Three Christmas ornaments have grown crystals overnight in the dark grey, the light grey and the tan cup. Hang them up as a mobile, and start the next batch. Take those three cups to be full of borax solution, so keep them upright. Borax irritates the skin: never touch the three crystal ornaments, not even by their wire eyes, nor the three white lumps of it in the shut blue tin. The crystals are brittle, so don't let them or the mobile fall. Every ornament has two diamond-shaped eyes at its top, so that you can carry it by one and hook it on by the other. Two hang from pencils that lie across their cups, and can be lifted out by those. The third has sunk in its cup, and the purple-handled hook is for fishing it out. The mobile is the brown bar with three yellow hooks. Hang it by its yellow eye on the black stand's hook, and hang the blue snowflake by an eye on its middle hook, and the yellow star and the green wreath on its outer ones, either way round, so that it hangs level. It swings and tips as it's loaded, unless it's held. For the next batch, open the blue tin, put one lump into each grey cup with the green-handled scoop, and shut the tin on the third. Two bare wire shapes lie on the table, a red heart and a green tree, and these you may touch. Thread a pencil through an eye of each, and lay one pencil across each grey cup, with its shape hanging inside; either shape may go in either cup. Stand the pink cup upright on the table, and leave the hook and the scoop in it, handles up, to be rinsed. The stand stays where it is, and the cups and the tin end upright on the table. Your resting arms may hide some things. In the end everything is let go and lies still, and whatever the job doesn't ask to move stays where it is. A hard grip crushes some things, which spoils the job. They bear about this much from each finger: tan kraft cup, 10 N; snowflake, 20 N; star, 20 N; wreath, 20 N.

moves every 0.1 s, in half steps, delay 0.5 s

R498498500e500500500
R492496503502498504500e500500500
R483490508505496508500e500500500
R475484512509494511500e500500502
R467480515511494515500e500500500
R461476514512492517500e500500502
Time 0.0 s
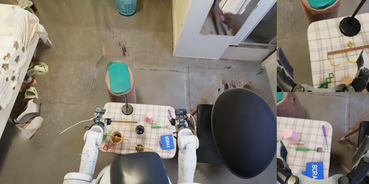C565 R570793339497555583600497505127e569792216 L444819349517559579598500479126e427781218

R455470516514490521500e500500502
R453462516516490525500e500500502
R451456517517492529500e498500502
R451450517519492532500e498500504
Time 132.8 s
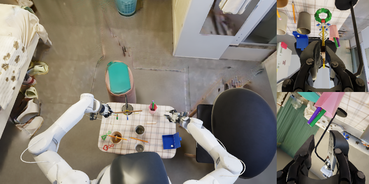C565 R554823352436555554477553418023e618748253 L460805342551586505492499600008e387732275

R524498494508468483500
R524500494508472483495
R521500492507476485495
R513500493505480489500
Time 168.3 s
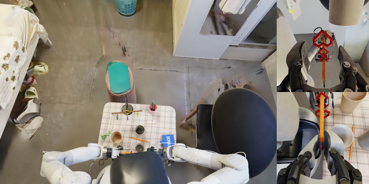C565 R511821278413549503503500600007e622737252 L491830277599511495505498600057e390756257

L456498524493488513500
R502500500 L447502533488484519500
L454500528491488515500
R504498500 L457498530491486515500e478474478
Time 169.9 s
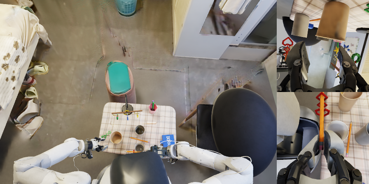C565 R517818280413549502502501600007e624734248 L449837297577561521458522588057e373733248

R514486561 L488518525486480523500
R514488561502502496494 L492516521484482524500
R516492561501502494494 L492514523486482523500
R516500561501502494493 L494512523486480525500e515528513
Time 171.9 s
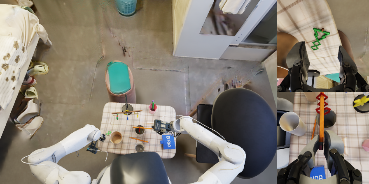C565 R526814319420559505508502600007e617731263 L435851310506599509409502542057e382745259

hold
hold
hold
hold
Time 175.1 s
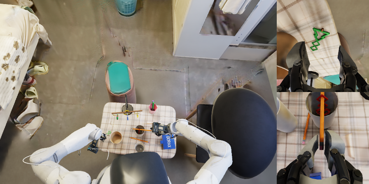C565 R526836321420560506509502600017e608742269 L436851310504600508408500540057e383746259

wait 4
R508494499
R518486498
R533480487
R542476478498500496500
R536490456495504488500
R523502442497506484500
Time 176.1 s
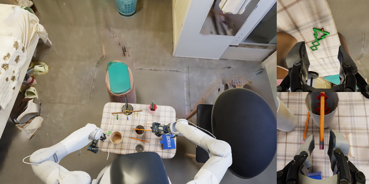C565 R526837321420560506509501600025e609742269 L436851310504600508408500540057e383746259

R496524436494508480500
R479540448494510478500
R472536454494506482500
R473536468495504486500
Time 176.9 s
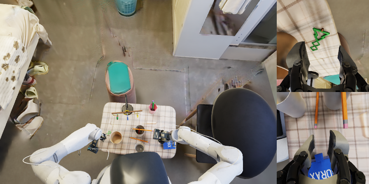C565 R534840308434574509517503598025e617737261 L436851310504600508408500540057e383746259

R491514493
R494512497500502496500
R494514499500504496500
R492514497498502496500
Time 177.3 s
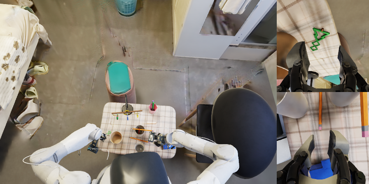C565 R530846305441580510521503598025e614740264 L436851310504600508408500540057e383746259

R494514499
R494512501500502496500
R498506500
hold
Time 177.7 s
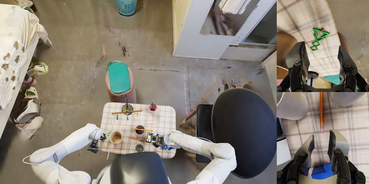C565 R528849304444582511523503597025e612741266 L436851310504600508408500540057e383746259

hold
hold
R494512501500500496500 L502514500
R490524501499498488500 L504528500
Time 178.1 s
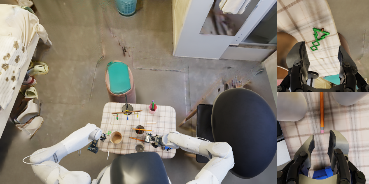C565 R527852304446584510524503597025e610743267 L436851310504600508408500540057e383747259

R488528499499498488500 L504534498
R488526501499498492500 L502534498
R492524501499500494500 L500528498
R494518503499500494500 L500524498
R496516500 L500520500e509518493
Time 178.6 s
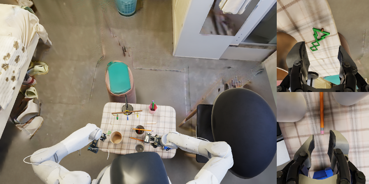C565 R527854304449585510524503597025e609743268 L436853311504600508408500540057e384747259

R496508502 L500510498e505514491
R498508502 L500508498
R494510503 L500512502
R494514503 L500516502
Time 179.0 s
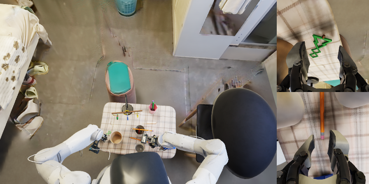C565 R524858304454588509523502597025e604746272 L436859311504600508408501540057e387751260

R494514503 L500516500
R496508502500500500475 L500510498500498502460
R498502500500500500475 L500502498500498502460
R500500500500500500486 L500500498500500500460
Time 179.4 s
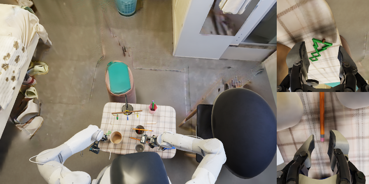C565 R524860304455589509523502597025e602747272 L436862311504600508408501540057e388753259

R500500500500500500494 L500500500500502500463
R500500500500500500494 L500500500500500500463
R500500500500500500494 L500500500500500500463
hold
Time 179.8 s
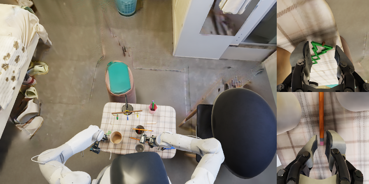C565 R523862304455589509523502597010e601748273 L436864311503600508408500539041e389754259

hold
hold
hold
L500488498
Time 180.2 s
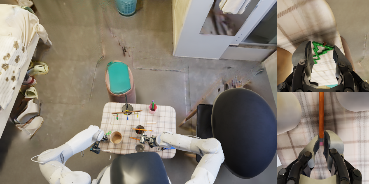C565 R523862304455589509523502597007e601748273 L437864311503600508408500540038e389754259

L498476498
L492460497505502493490
L487448493509504487490
R500492500 L478452480512508479490
R502484500 L477460472515510472490
R502468502 L479468464515510470490
R504458502502498502494 L490470463517510470490e463452443
R506446501504494504494 L506474461517510470490e473464452
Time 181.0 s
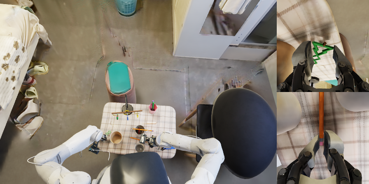C565 R523862304455589509523502597007e601748273 L436858310507599510409502541038e385750257

R510440501506492503494 L520478458515510468490
R512432501507488505494 L536480456515512470490
R516430497509486505494 L548484455515512472490
R512454501506492503494 L535492467508506481490
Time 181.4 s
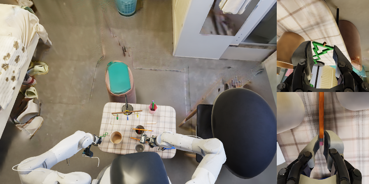C565 R523858304455589509523502597007e603746272 L434849305529594520414515549038e375739247

R510462497504492504494 L535496471505504486490
R516456495507488505494 L552490473510508481490
R518452498509488505494 L561490466510508479490
R518458496509488505494 L561492466510506479490
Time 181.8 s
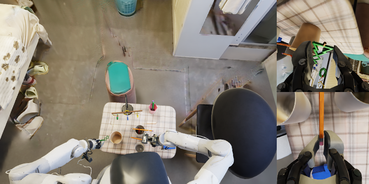C565 R525846303451587509516499599007e609739269 L440844298551581529424527559038e371733240

R518462494509486505494 L567492468510506479490
R520464494509486505494 L567494468508506479490
R512476497504492504494 L542496480505504487490
R514478497504492502494 L543496484507504487490
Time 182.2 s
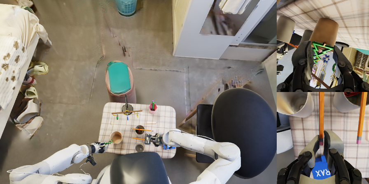C565 R528837303448585509509495599007e615734265 L450841293563571532431533565038e372735238

R517474492506488503494 L559492482510506481490e518540482
R522470494508486503494 L570492475510508477490e524548480
R514482495504492502494 L537498488507502487490
R514488495504492502494 L539496492507502487490
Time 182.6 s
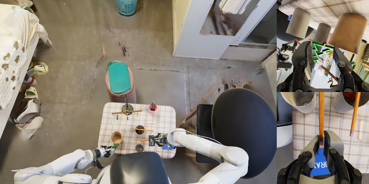C565 R531829302444583509500489599007e620730259 L463839287574558533439537570038e374741237

R519488488508486501494 L558490493512506479490
R519490492506488501494 L557490491510506479490
R511492491504490502494 L548492500510504479490
R507494493504490500494 L547490504512506477490
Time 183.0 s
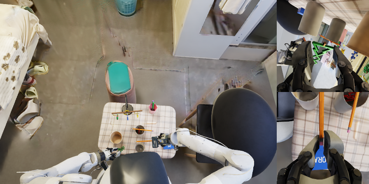C565 R534824301442581508492485599007e623728254 L474837283582546533447540575038e377748234

R505494491502492500494 L541492504510506481490
R499496494502494500494 L531494511511504485490
R497498494 L525494512509502485490
R497498494502496500494 L519496510507502487490
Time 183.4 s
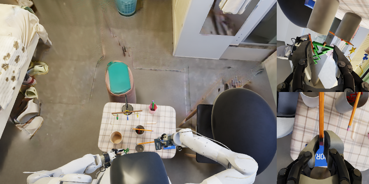C565 R537822299441580506484481597007e624727251 L485835281589532533456541580038e382755234

R498500496 L515498509505502491490
R498500496 L513498509505502493490
R498500496 L511498507504502496490
R495500494 L509498507504502496490
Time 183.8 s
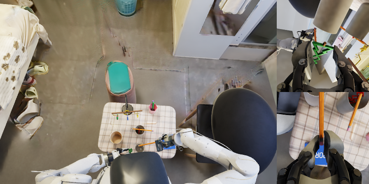C565 R538821298441581505479479595007e625726250 L493832282594516531465540585038e388762235

R493500495 L511496509505502493490
R489500495500498500494 L513496509503502494490
R494500497 L509498505
R498500498 L502500504e505506493
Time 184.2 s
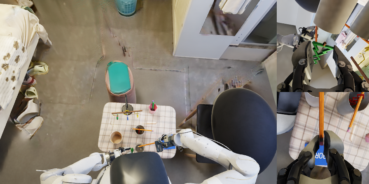C565 R538821297441581505477478595007e625726250 L496832283595509530469539586038e392765236

hold
hold
hold
hold
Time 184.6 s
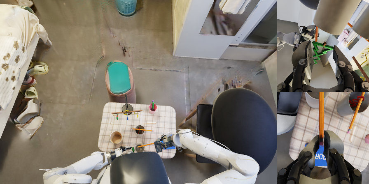C565 R536821297441581504477478595007e625726250 L498831284596505529471539588038e394767237

hold
R496498496
R494498497
R489496493
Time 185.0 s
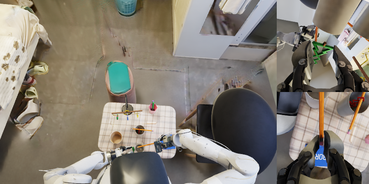C565 R536821297441581504477478595007e625726250 L498831285596504529472538588038e395767237

R485496493
R479494492
R477494492
R475496492
R473496492
R471496493
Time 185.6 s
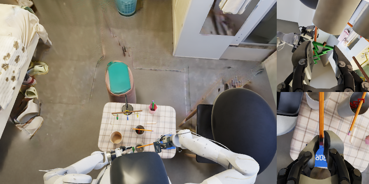C565 R535821296441581504477478595007e625726251 L498831285596504529472538588038e395767237

R467496491
R467496491
R469496491
R475496492
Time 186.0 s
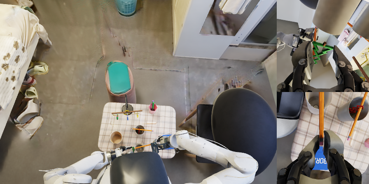C565 R531820295441581504477478595007e624727253 L498831285596504529472538588038e395767237

R481496494
R484498496
R484498496
R484498496
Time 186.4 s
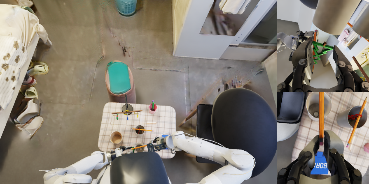C565 R525819293441581504477478595007e622727256 L498831285596504529472538588038e395767237

R490498497
R492498497
R490498497
R492498497
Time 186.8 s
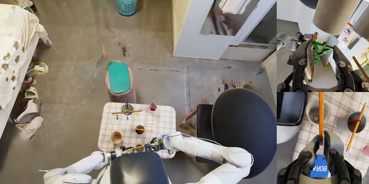C565 R521819292441581504477478595007e620727259 L498831285596504529472538588038e395767237

hold
hold
hold
L500500500500500500521
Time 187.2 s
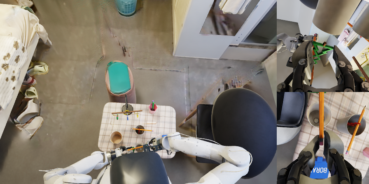C565 R519818292441581504476478595007e619728260 L498831285596504529472538588038e395767237

L500500500500500500521
L500500500500500500518
hold
hold
hold
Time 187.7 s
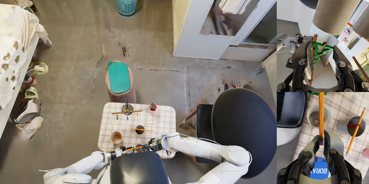C565 R518818291441581504476478595007e619728261 L498831285596504529472538588038e395767237

hold
L490498497
L481498494
R504498502 L459496490
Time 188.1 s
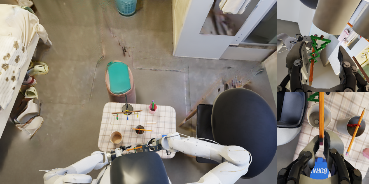C565 R518818291441581504476478595007e619728261 L498831285596504529472538588057e395767237

R508494503 L444494485
R518488504498502498494 L434486486
R524482504498504498494 L434474486
R521486506 L453478492
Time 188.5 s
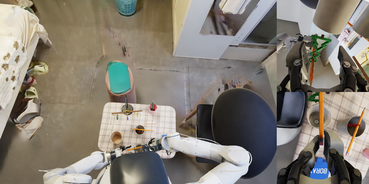C565 R518818291441581504476478595007e619728260 L497831284596504529472538588058e394767236

R518486502494506497494 L463478495
R518484500489510495494 L466472497
R516484502493508495494 L464476497e479474486
R514488503496506496494 L472480497e485480487
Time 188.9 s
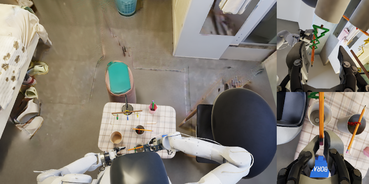C565 R520817291442581504477479595007e620727259 L486828282596504529472538588058e388762235

R512490499491512495494 L478484498
R512494499487516493494 L482486500
R508494499487512493494 L484488500
R506496501491508495494 L488492499
